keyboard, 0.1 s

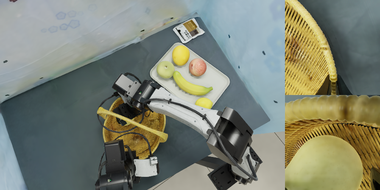R -59 781 113, -34 92 -20, 75 39 53, 87. L -27 764 -57, 24 96 17, 14 14 -98, 7. Camera 841, 0 97 24, 100 0 0

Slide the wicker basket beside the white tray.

R> d2 r18 w3 q1 x1 L> x5
